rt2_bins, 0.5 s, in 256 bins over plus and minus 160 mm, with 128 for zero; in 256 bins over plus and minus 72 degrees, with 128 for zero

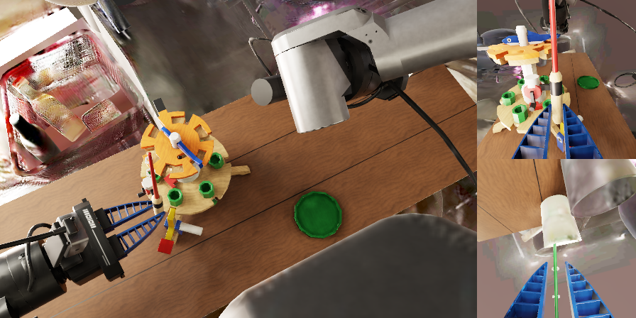R 378 -412 297, 16 -80 -58, 97 2 24, 24. L 322 66 270, 7 -99 -15, -100 -7 0, 15. Camera 131 19 878, 32 -16 -93, -45 -89 0

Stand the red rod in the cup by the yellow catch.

0 128 128 128 128 128 128 195 130 118 130 126 134 131 255
